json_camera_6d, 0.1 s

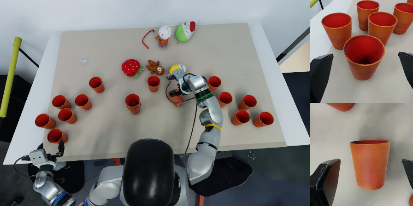R 111 -58 871, -32 14 94, 82 -46 35, 80. L -449 178 760, -20 -72 66, 98 -21 7, 81. Camera 872, 0 -38 -93
{"right": {"position": [0.111, -0.058, 0.871], "rotation": [-0.483, -0.875, -0.030, 0.816, -0.463, 0.346], "gripper": 0.080}, "left": {"position": [-0.449, 0.178, 0.760], "rotation": [-0.087, -0.661, -0.746, 0.976, -0.207, 0.069], "gripper": 0.081}}

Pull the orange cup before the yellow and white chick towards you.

{"right": {"position": [0.105, -0.049, 0.897], "rotation": [-0.482, -0.876, -0.030, 0.813, -0.460, 0.358], "gripper": 0.082}, "left": {"position": [-0.449, 0.177, 0.760], "rotation": [-0.088, -0.660, -0.746, 0.976, -0.207, 0.068], "gripper": 0.082}}
